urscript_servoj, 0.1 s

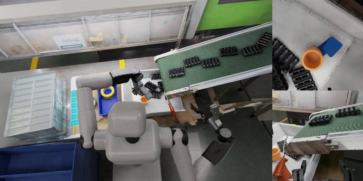R joints -48 16 71 -121 39 20 66, 263 -426 274, 90 36 -24, 37 -93 0, 70. L joints -104 9 116 -83 -22 13 -66, 420 -32 145, 5 -4 -100, -60 80 -6, 32. Camera -179 -27 1287, 48 1 -88, -2 -100 -2
servoj([-0.8349, 0.2844, 1.2338, -2.1070, 0.6844, 0.3563, 1.1532]) # right
rq_move(0) # right
servoj([-1.8119, 0.1643, 2.0198, -1.4483, -0.3881, 0.2297, -1.1544]) # left
rq_move(139) # left

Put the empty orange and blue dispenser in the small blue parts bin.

servoj([-1.7642, 0.0130, 2.0201, -1.3270, -0.3333, 0.0931, -1.1512]) # left
rq_move(140) # left
